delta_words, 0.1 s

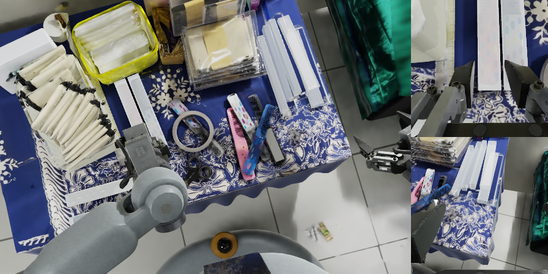R 328 963 217, -40 61 68, 87 2 49, 98. L -137 1114 210, -20 85 49, 92 0 38, 35. Camera 1153, 0 98 20, 100 0 0

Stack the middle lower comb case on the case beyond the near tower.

L left 1 down 6 away 4 tipaway 0 open 1
